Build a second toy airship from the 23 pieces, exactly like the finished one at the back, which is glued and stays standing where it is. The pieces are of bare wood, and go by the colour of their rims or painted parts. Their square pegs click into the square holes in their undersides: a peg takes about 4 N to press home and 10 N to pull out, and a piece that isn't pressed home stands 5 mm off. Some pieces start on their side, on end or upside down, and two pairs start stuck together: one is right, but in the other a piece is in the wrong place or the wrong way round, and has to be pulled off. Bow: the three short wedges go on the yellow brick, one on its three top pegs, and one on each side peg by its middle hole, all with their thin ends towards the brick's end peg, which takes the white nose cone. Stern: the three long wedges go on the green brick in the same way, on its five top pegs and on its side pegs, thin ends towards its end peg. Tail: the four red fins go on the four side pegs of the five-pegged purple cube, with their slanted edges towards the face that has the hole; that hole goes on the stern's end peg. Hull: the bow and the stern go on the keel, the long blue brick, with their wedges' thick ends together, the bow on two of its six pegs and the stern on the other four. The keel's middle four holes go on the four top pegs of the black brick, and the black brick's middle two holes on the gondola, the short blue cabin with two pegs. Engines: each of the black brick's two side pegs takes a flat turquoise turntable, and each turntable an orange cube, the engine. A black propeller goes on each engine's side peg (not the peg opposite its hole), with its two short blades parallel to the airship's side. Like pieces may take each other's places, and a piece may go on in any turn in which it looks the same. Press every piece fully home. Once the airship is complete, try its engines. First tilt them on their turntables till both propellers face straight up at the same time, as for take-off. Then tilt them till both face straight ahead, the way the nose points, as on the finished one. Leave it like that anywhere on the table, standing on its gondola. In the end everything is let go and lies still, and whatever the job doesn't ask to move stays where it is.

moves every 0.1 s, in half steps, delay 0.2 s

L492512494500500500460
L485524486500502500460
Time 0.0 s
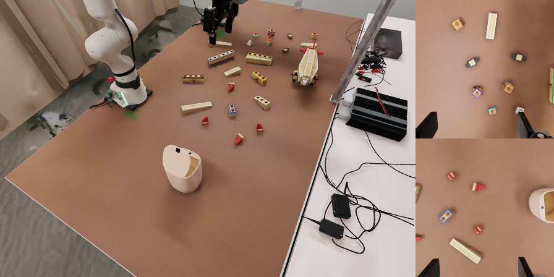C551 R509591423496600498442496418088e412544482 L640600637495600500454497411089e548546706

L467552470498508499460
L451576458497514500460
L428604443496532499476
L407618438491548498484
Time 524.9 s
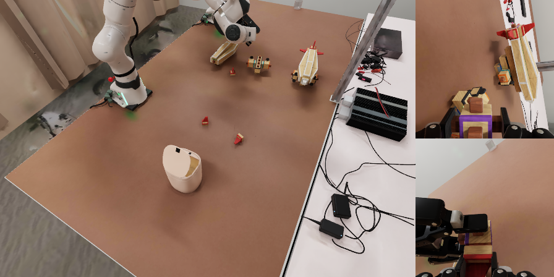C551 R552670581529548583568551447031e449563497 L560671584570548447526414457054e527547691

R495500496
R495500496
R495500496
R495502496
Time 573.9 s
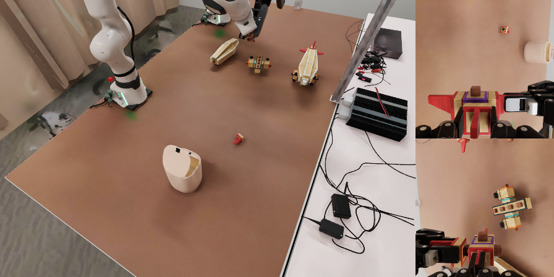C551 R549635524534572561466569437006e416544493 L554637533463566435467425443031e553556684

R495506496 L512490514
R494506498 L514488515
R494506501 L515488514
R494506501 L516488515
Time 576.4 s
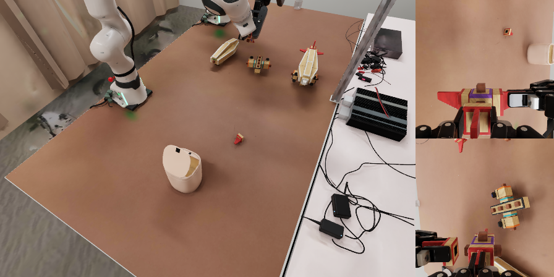C551 R548636523533572561465569437006e416544493 L555637536465568435466426441031e551554685

L495506484
L495506484
L493504482
L493504482
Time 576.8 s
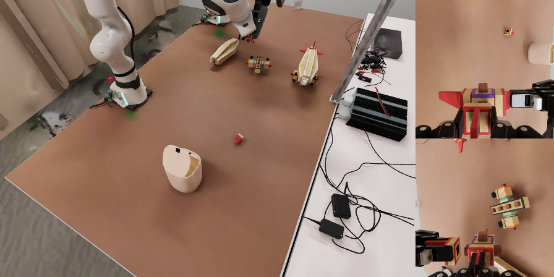C551 R548636523534572561465569437006e416544493 L555638536465568435467426441031e551555685

L494504481
L493504480
L493504480
L494502481
L498500483
L499498484
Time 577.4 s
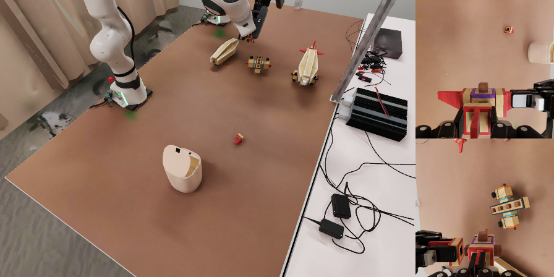C551 R548636523533572561465569437006e416544493 L554639535464568436467426441031e552555684

L501498486
L500500487
L499502492
L499504494
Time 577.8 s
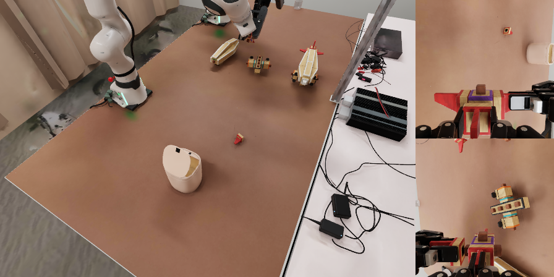C551 R548636523534572561465569437006e416544493 L554639534464567435468426442031e552556684

L500504497
L498504496
L498506496
L498504496
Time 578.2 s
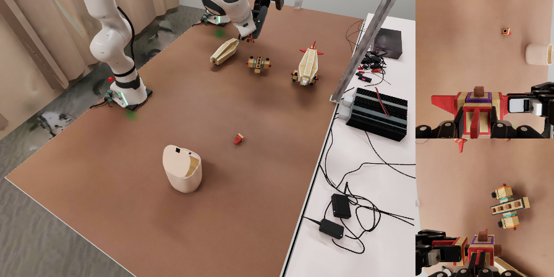C551 R548636523534572561465569437006e416544493 L553639533464566434468425442031e553557683

hold
hold
hold
hold
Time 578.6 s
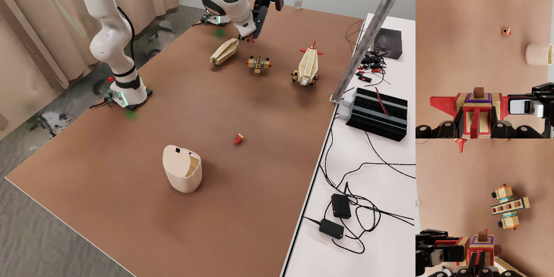C551 R548636523534572561465569437006e416544493 L553640532464566434467425442031e553557682

hold
L495508494
L490516487497500500490
L486524482
L480532480496502505490
R499498504 L477536478495502506490
R502494507 L474540475495502506490
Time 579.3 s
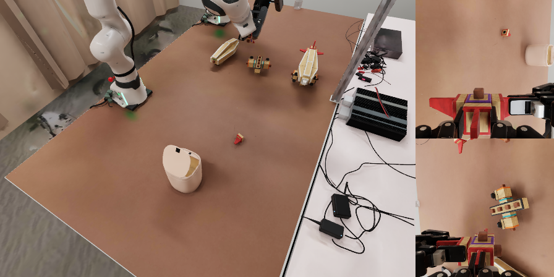C551 R548636522534572561465569437006e416544492 L553641531465566433467425443031e554558681

R504490511 L470542473494502508490
R505488514 L468544473496502509490
R507482518 L468538479496502509490
R509478522 L470534483498502509490
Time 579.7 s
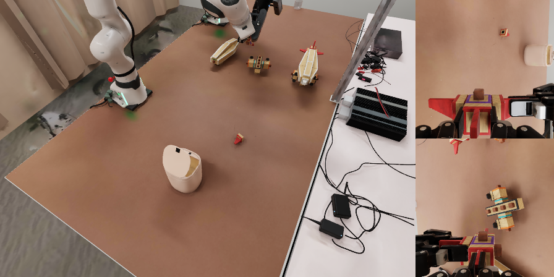C551 R547638521534573560464569437006e416544492 L552644528465565432467424444031e556560679

R511474526 L472528487498502509490
R511472528 L473526490500502507490
R510470530 L485508504502500504490
R510470530 L495490516505500504490
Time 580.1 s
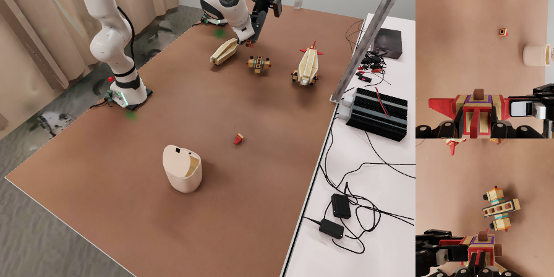C551 R547639519534573559464568436006e416544492 L551645527464564432467423445031e557562678

R510470530 L504474528507500500490
R510472530 L513460540508498499490
R507478528 L515458544511498498490
R502488524 L514460545511498498490
R496500519505498504493 L508472539511498498490
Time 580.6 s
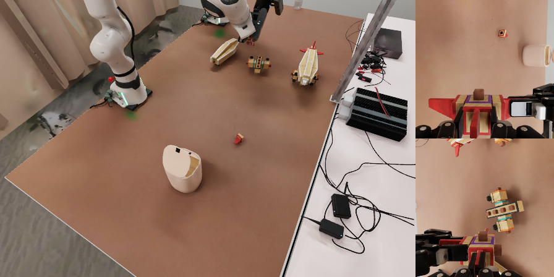C551 R548636520535573559465569436006e416544492 L553642528465565432466424445031e556560679

R492510511504498505493 L505482534508496499490
R491514506 L498498519504496501490
R492516501 L494508508500496503490
R494516498 L495508506
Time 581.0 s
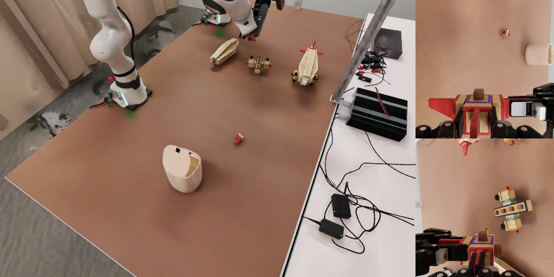C551 R549634523535571561466570437006e416544493 L554639531465567434465426443031e554557682

R495512496 L496506505
R498508496
R499504494
R500504493
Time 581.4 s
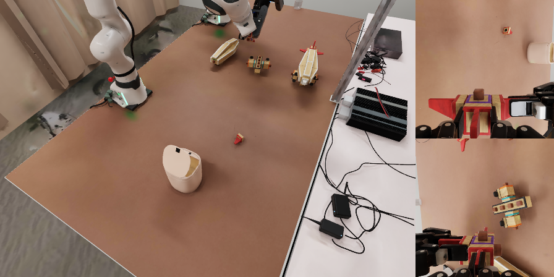C551 R548635524533571562465570438006e416544493 L553640532465567435465426442031e553557682

R500502493 L502496501
R500502493 L503496500
R500502493 L503496500
R500502493 L503496502
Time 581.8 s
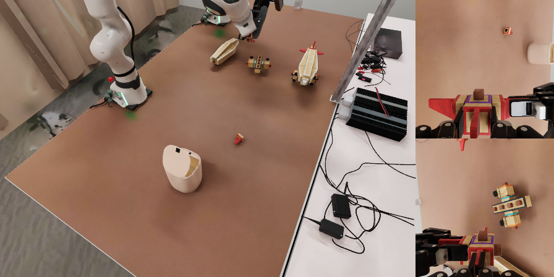C551 R548635524533571562465570438006e416544492 L553641532465567435466426442031e553557682

R501502496 L503496502
R501502496 L503496502
R501502496 L503496502
R501502496 L503496502
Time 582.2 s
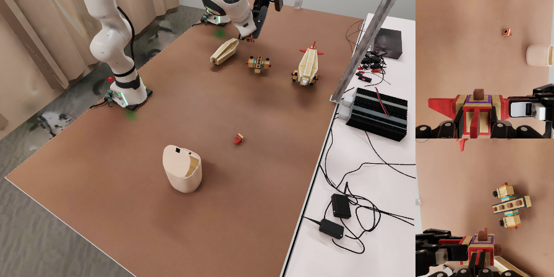C551 R548635524533571562465570438006e416544492 L553641532465567434468425442031e553557682

R502502494498502499514 L501498498
R500502493498502499513 L502502494
R500502493498502499513 L501502496
R500502493 L497504498
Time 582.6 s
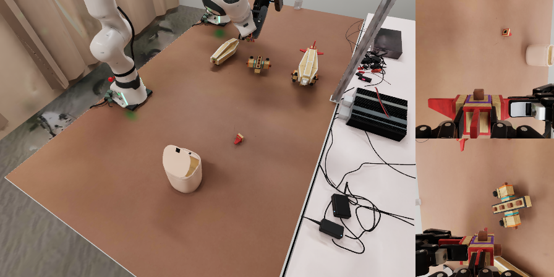C551 R548635524533571562465570438012e416544492 L553640532466566434468425442031e553557682

R499488482 L493506500
R494476471 L491506498
R481450446 L491506498
R468426423497500498500 L491506498
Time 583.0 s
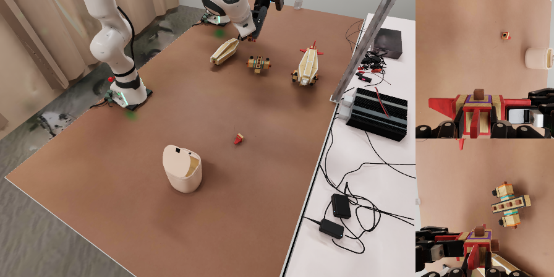C551 R548636524533572562465570438019e416544492 L554640531467566433468425442031e553557682

R454444381485488496530 L491506498
R451470346475480494530 L493506500
R457512328463468490528 L496504499
R466542325457458488514
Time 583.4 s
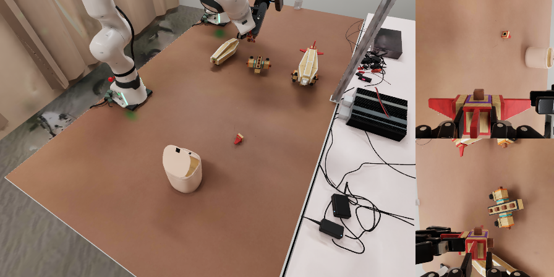C551 R545630513533574559467567434028e412543492 L553641531466566433468425442031e554557682

R473564332454452491500
R484574338456448492500
R492582341458448496500
R497588338460446497500
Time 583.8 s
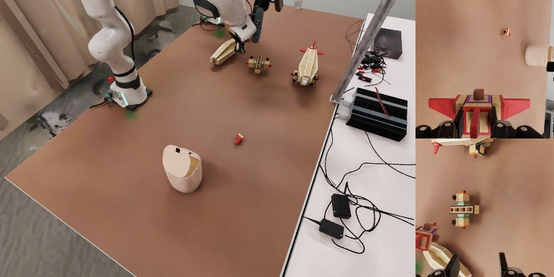C551 R538636486528584546485551415049e411543489 L553641531465566434468425442031e554558681

R501592336461446498500
R502596334463446500500 L504502501
R504600335462446501500
R505602336462444504500
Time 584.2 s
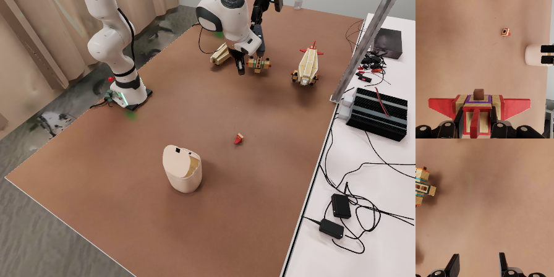C551 R534649463519593532510531405049e418546484 L553641531465566434468425442031e554558681

R506606339462442507500
R504608341464442508500
R505616344464442511500
R504622348466444512500
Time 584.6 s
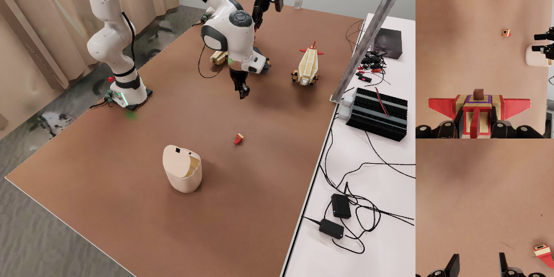C551 R532665441510598517536512407049e428551478 L553641531465566434467425442031e554558681

R505620376474456511500
R508616403484468508500
R511592436491482506500
R511570456495488504500
